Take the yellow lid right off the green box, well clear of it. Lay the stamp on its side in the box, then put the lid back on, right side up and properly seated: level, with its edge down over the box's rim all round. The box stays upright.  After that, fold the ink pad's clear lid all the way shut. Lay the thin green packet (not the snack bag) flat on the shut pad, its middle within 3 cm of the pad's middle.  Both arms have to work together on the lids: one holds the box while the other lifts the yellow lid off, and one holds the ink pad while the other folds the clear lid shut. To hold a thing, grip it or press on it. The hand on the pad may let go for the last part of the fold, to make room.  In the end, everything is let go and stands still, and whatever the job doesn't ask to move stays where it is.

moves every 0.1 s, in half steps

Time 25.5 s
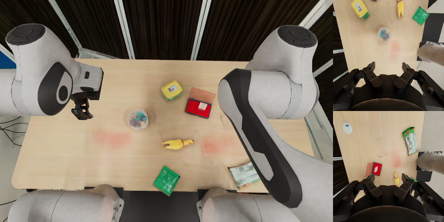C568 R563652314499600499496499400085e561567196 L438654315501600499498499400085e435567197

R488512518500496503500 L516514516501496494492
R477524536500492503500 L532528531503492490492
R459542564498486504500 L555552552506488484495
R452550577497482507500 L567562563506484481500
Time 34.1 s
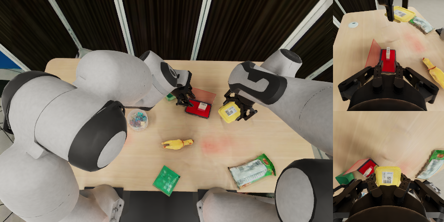C568 R575692324478596485556500417072e565560241 L536705344562576483473500404036e461577276

R520496493 L520500498500516503500
R508498501 L507496500
R503498508 L497496500
R505498507
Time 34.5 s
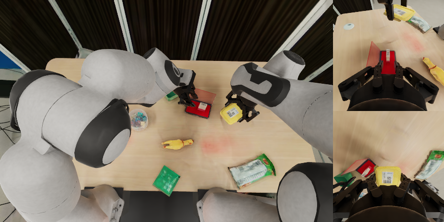C568 R577692323478596485556500417072e565560240 L538705344561577480469499405036e462578278

R505498507
R505498507
R503500505
R504500502
hold
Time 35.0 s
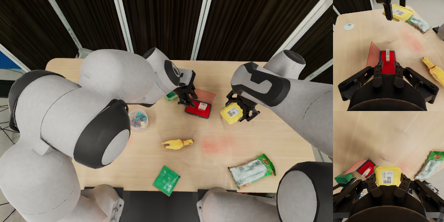C568 R577692324479597485556500417072e565560240 L538705343560577480469499405036e462578278

hold
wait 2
L518522497500496500500
L535544497500494500500
L541550495
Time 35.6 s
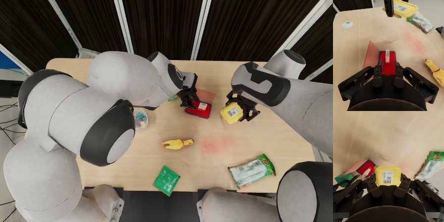C568 R577691324479597485556500417072e565560240 L542710342560577481471499404036e464580279

L532536499
L517514503
L511512502
L510510500
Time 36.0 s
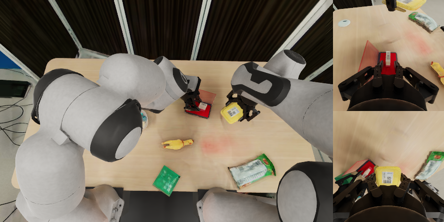C568 R577691324479597485556500417072e565560240 L545714341560577481471499404036e467584281

L506504501
L502500503502500499469
L502500503502500499469
L501500502502498499473
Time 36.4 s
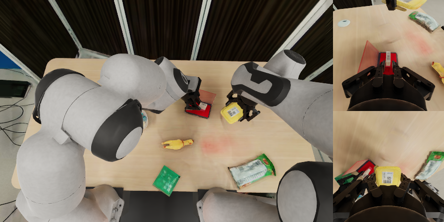C568 R577691324479597485556500417072e565560240 L545714342561577481471499404019e467584281

L501500502500498497482
L500502500500500500491
L500502500500500500492
L500502500500500500492
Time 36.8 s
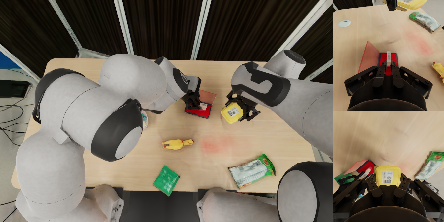C568 R577691324479597485556500417072e565560240 L546714342561577482471500404014e467584282

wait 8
L500492500
L500482500
L500456500
L499436498
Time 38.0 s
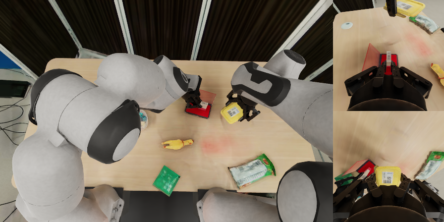C568 R577691324479597485556500417072e565560240 L546709342562577482472500404014e466582279

L486434505499496516490
L472446513499492530490
L468468518500492542490
L470484517500490542490
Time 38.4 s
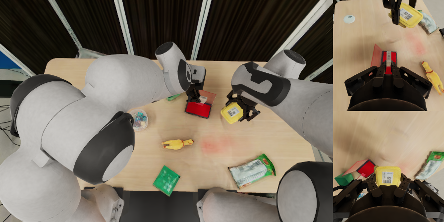C568 R577691324479597485556500417072e565560240 L541700345545588485477495403014e465576272

L466498522500490544490
L466494522499488543490
L466490522499488543490
L466490522500490542490
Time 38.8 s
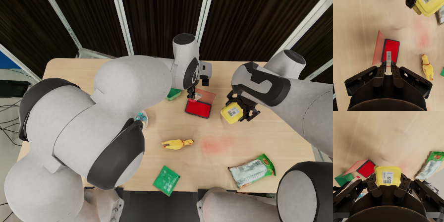C568 R577691324479597485556500417072e565560240 L535700348521597487486490401014e469577271

L466492522501490543490
L467490523501488543490
L466490524501488543490
L466490524501488543490
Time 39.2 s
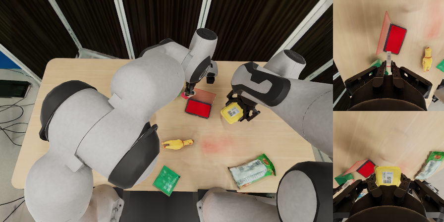C568 R577691324479597485556500417072e565560240 L527700353488599488499488401014e476582272

L466488524501488543490
L467486523501488543490
L467486523501488543490
L467488523501488543490
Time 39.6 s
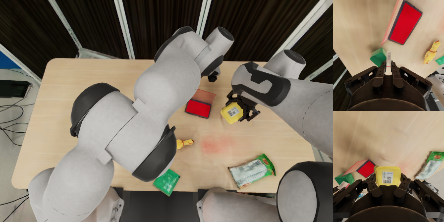C568 R577691324479597485556500417072e565560240 L520699357460590487510490401014e484591275

L469486525501488543490
L469484525503488542490
L469482525503488542490
L470482524503488542490
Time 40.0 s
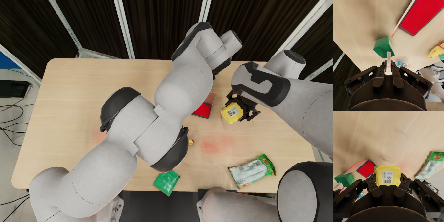C568 R577691324479597485556500417072e565560240 L514698361435574483520496402014e492606280

L478484521501490536490
L484486519501492526490
L489486513502496513490
L495484506
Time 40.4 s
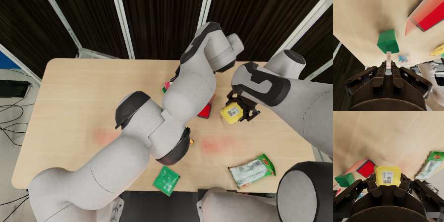C568 R577691324479597485556500417072e565560240 L511697364426564480525499403014e495620285

L500486500
L499488498
L497490500
L496490501
